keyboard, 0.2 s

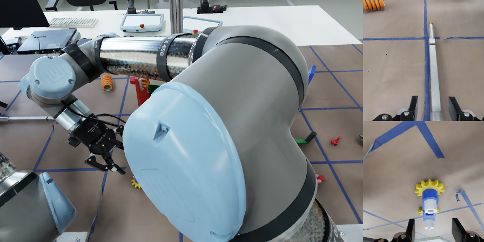R -167 529 294, 62 71 -34, 48 1 88, 51. L -699 552 544, 73 68 0, 0 0 -100, 42. Camera 612, -2 76 65, 100 2 0

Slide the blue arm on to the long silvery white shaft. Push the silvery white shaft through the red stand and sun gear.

R> d11 f13 s6 x1 L> d10 f10 s3
